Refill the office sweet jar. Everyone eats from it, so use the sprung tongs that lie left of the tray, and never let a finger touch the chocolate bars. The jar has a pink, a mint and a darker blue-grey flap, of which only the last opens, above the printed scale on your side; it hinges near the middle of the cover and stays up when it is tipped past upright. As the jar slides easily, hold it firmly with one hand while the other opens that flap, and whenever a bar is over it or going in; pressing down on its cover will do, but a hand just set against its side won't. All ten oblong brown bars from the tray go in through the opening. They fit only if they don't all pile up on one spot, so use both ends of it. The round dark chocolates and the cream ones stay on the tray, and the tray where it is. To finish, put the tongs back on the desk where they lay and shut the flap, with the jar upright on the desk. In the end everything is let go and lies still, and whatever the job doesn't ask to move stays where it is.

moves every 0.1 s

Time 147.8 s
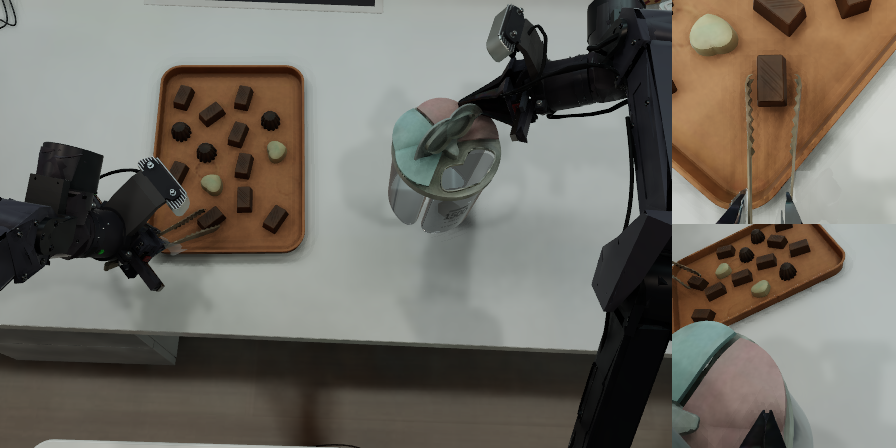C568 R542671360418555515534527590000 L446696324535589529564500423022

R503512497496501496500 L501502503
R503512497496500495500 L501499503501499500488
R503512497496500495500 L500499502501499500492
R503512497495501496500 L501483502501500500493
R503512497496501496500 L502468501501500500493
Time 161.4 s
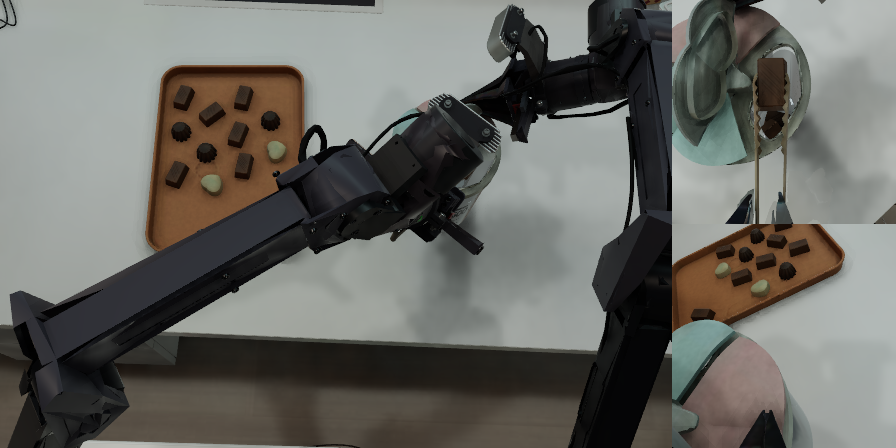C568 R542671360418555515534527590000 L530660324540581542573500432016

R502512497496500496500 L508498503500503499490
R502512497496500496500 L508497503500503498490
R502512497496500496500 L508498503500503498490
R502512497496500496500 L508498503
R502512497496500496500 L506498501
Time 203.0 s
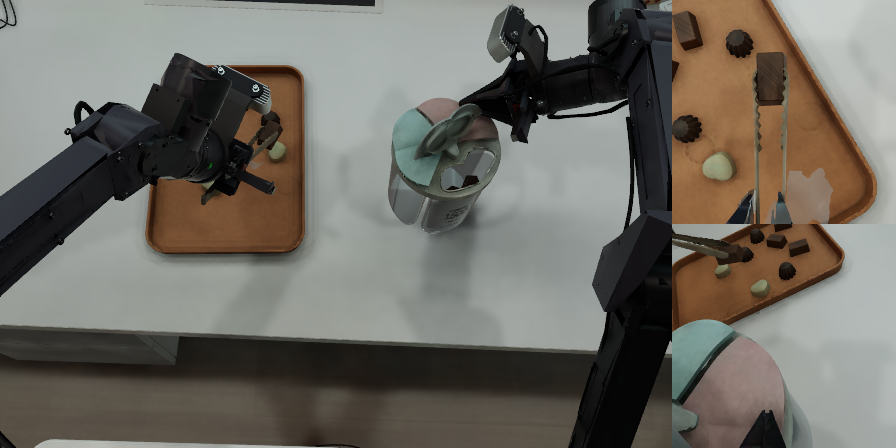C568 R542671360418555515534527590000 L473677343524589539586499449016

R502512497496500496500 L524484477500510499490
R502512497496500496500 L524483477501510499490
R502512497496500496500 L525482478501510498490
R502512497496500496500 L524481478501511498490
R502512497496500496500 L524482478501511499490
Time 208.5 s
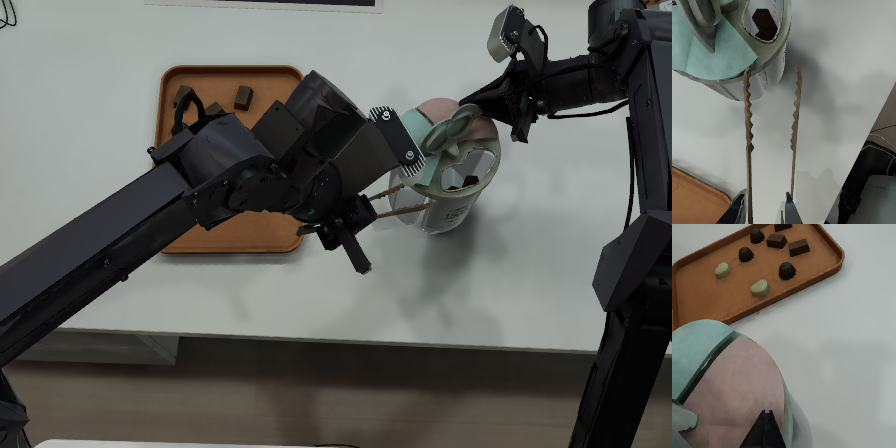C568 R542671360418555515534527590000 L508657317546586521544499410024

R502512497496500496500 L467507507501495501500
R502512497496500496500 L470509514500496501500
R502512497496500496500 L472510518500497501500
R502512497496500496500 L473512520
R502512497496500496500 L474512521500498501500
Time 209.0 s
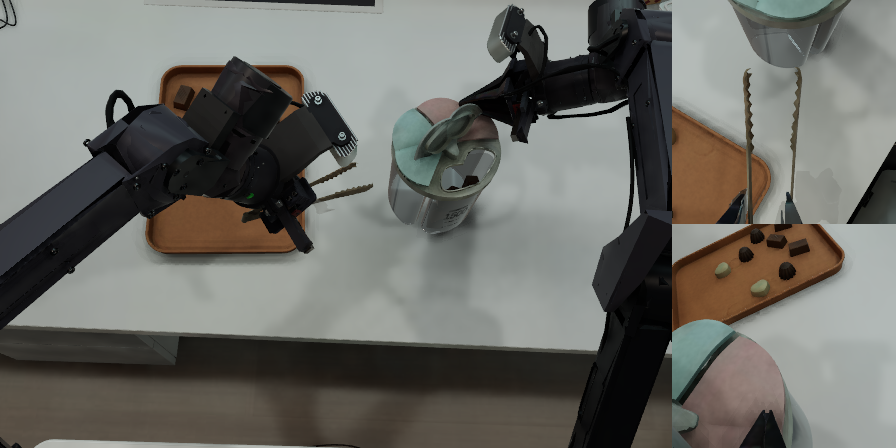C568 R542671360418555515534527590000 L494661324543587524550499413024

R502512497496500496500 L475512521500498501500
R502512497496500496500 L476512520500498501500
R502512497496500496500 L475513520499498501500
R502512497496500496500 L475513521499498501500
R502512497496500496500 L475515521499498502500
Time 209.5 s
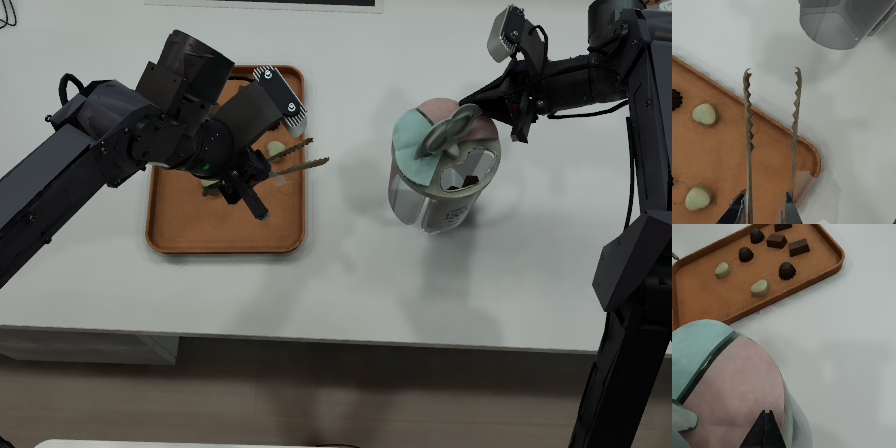C568 R542671360418555515534527590000 L481666336541587527555500416024

R502512497496500496500 L475516520
R502512497496500496500 L475516520499499501500
R502512497496500496500 L476516520498498501500
R502512497496501496500 L476516521498498501500
R502512497496500496500 L475515520499498501500
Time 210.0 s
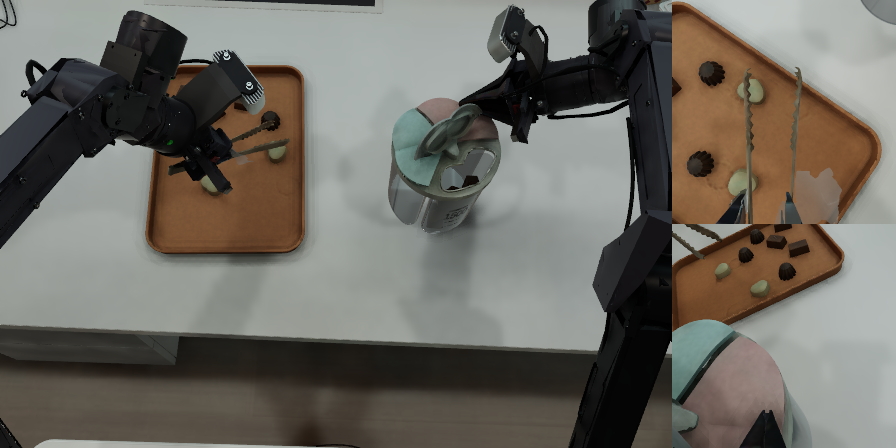C568 R542671360418554515534526590000 L470672345538589527558500418024

R502512497496500496500 L475513521499498501500
R502512497495500496500 L475513521
R502512497496500496500 L476514520499498501500
R502512497496500495500 L476514520499498501500
R502512497496500495500 L476514521499498501500
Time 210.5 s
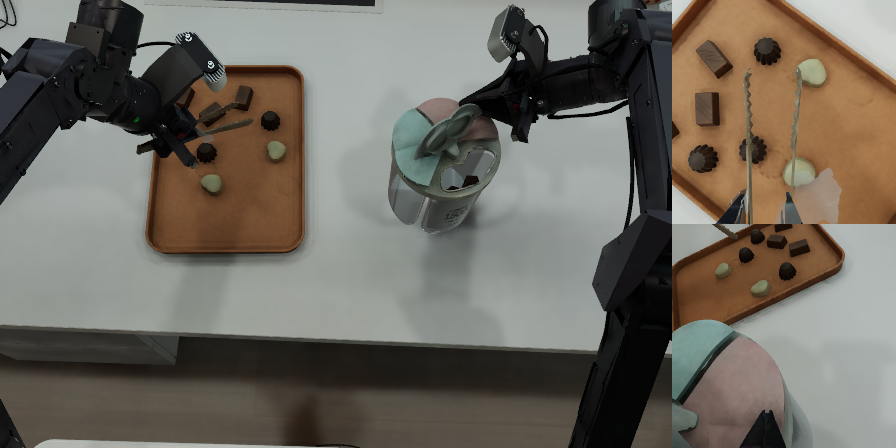C568 R542671360418555515534527590000 L456678357535589528561501421024

R502512497496500495500 L475514521498498501500
R502512497496500496500 L485510512
R502512497496500496500 L487510508
R502512497496500496500 L487510508498500500500
R502511497496500496500 L484512510
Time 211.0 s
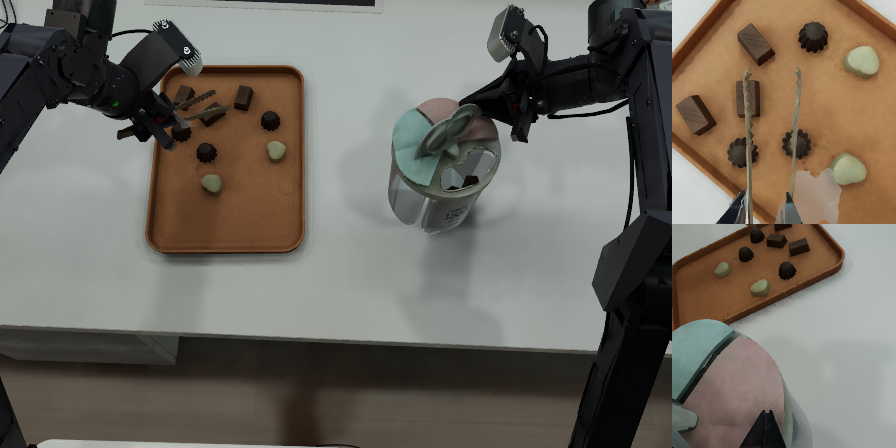C568 R542671360418555515534527590000 L448683364533590529563501422024

R502512497496500496500 L489509505
R502512497496500496500 L493508502498499500500
R502512497496500496500 L494508501
R502512497496500496500 L493510502
R502512497496500496500 L493509502
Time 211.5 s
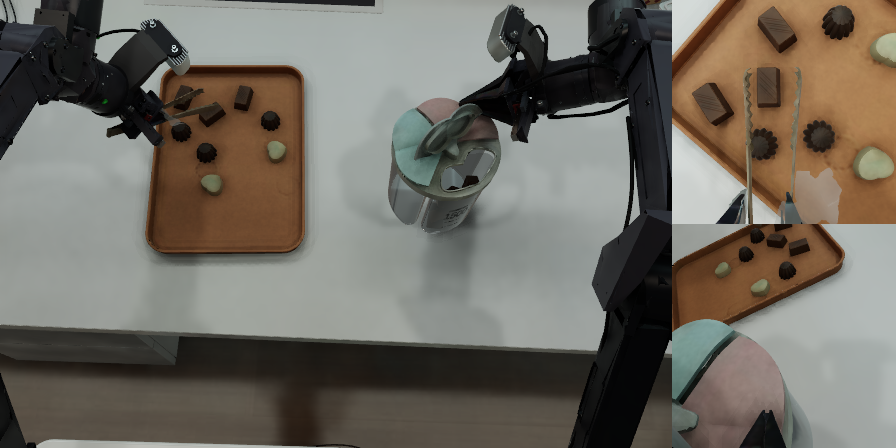C568 R542671360418555515534527590000 L444685366532590529564502423024

R502512497496500496500 L494510501
R502512497496500496500 L495510501
R502512497496500496500 L495509501
R502512497496500496500 L495508500499499500500
R502512497496500496500 L498506500
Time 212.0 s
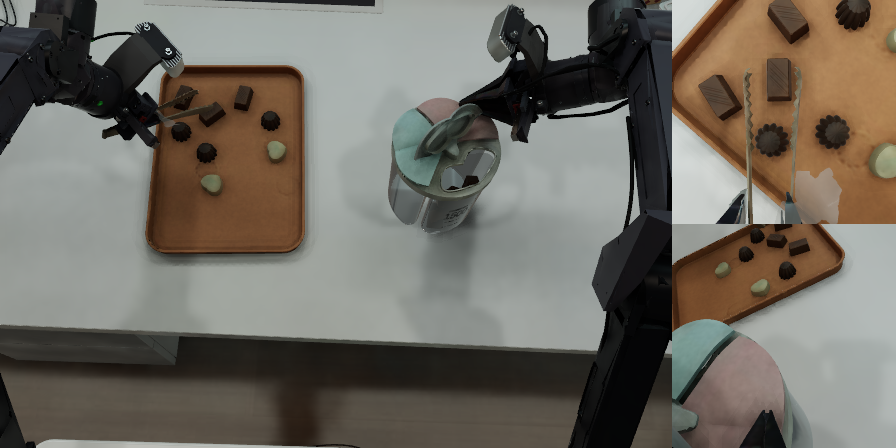C568 R542671360418555515534527590000 L442688367532590529564502423024

R502512497496500496500 L499505499
R502512497496500496500 L499503499
R502512497496500496500 L499503498
R502512497496500496500 L499503498
R502512497496500496500 L499503499
R502512497496500496500 L499502499
R502512497496500496500 L499502499
R502512497496500496500 L500502499
R502512497496500496500
R502512497496500496500
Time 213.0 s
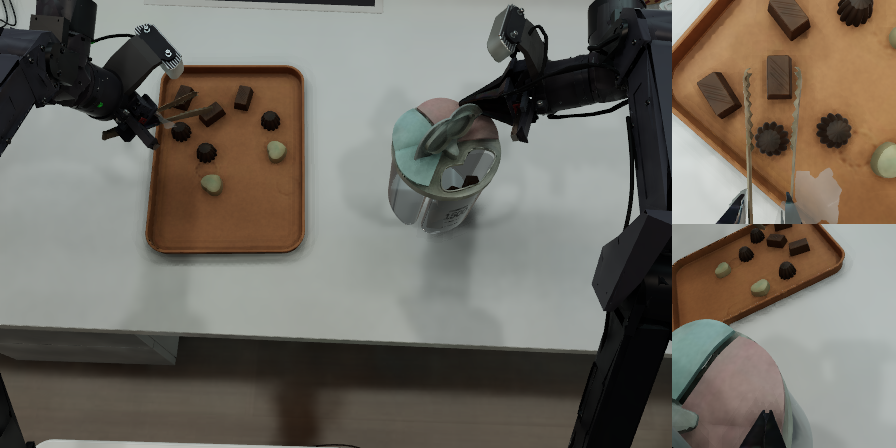C568 R542671360418555515534527590000 L441689367532590529565501424024

R502511497496500496500
R502512497496500496500
R502512497496500496500
R502512497496500496500 L504508501
R502512497496500496500 L507517503
R502512497496500496500 L506519504
R502511497496500496500 L504516504
R502512497496500496500 L501508504501500500490
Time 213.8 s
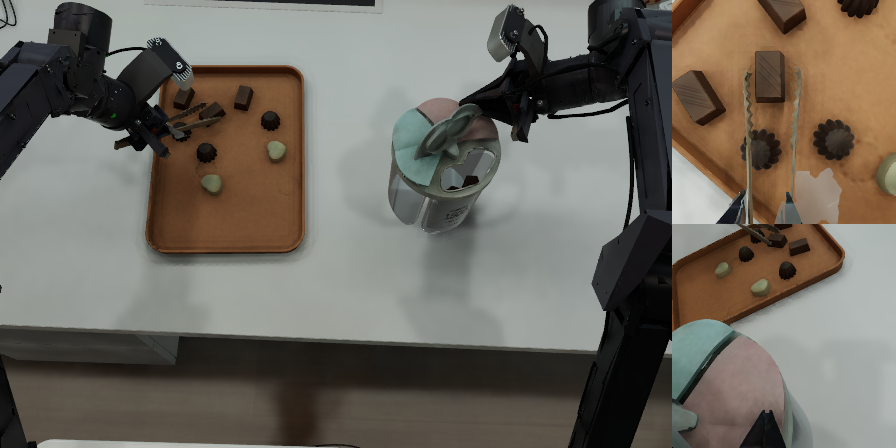C568 R542671360418555515534527590000 L443696367533591527565500424022

R502512497496500496500 L499503503
R502512497497500496500 L499499502501500500488
R502512497497500496500 L500498502501500500491
R502512497496500496500 L501482500501500500493
R502512497496500495500 L502466499502500500493
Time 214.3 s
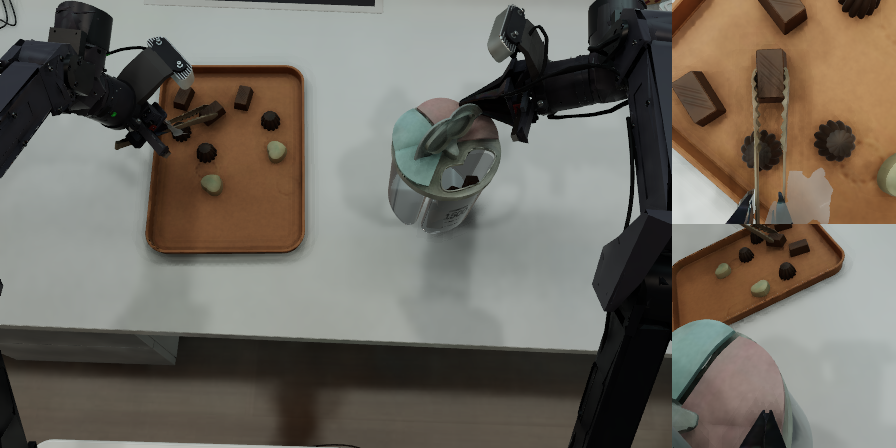C568 R542671360418554515534527590000 L443694367533591527565499424016

R502512497496500495500 L511463490502499499493
R502512497496500496500 L519467482
R502512497496500496500 L525477477501499499490
R502512497496500496500 L524484477
R502511497496500496500 L523486479502498499490
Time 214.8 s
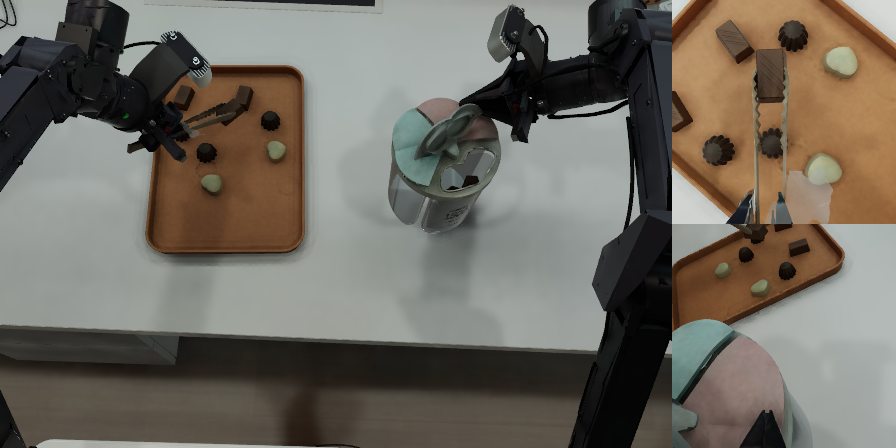C568 R542671360418555515534527590000 L453682358534590528565499424016

R502511497496500496500 L524485480503498499490
R502512497496500496500 L524484480503498499490
R502512497496500496500 L524484480503498499490
R502512497496500496500 L523485480502498499490
R502512497496500496500 L524485481502498498490
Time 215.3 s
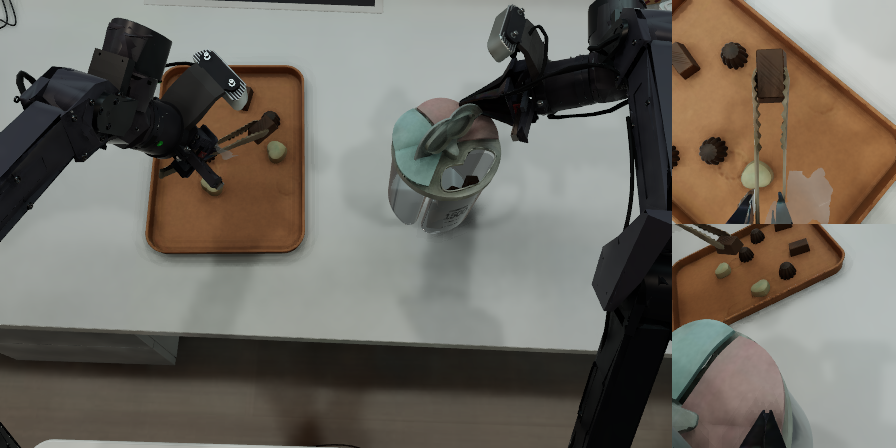C568 R542671360418555515534527590000 L466676347536588530565499424016

R502512497496500496500 L524485481503498498490
R502511497496500496500 L523485480503498499490
R502512497496500496500 L523485480503497499490
R502512497496500496500 L523486480502497499490
R502512497496500496500 L524486481502497498490
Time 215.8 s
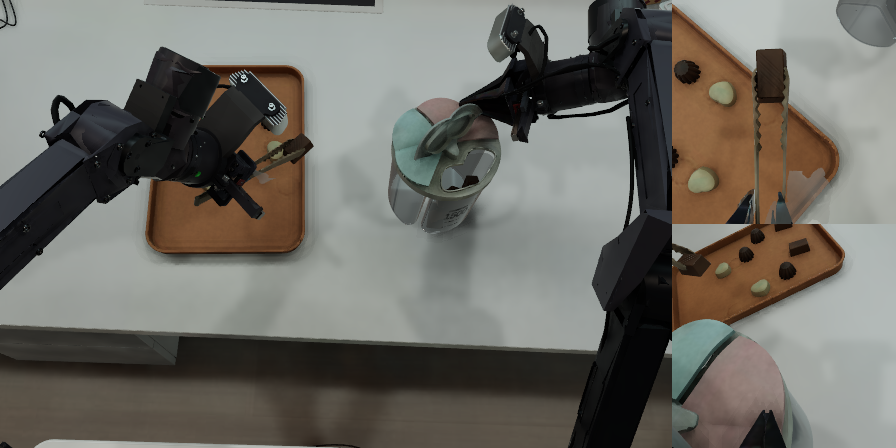C568 R542671360418555515534527590000 L478670336538587532566499425016

R502511497497500496500 L523486480502497499490
R502511497496500496500 L523485480502497499490
R502512497496500496500 L522485480502498499490
R502512497496500496500 L522484480503497498490
R502512497497500496500 L523484481503497498490
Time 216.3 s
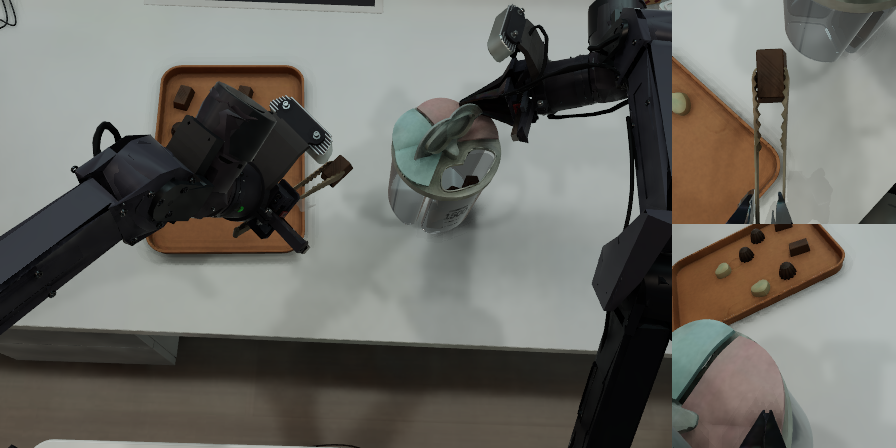C568 R542671360417554515534527590000 L490664324539586533567499425016

R502512497496500496500 L524484481502497498490
R502512497496500495500 L523484481502497499490
R502511497496500495500 L523485482502497499490
R502512497496500495500 L524487483502497499490
R502512497496500496500 L527490488502497499490
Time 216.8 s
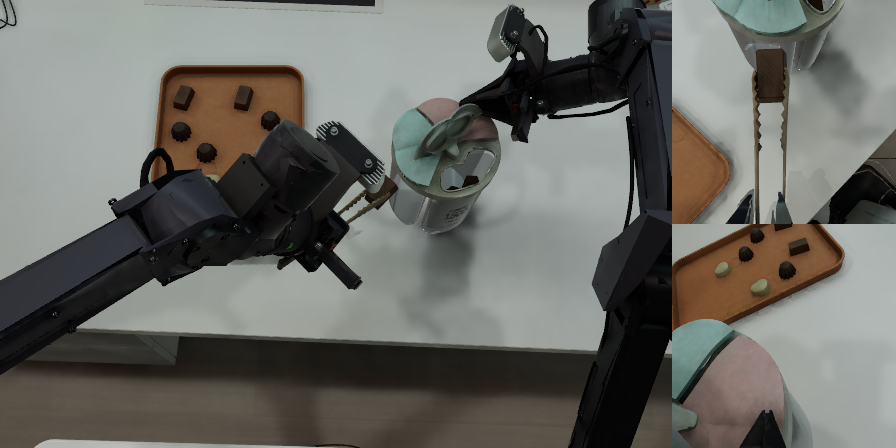C568 R542671360418555515534527590000 L503658314541584535567498426016

R502512497496500496500 L530491492503497499490
R502511497496500496500 L531494501503497499490
R502511497496500496500 L532496507503497499490
R502512497496500496500 L530499515503497499490
R502512497497500496500 L529501519502497500490
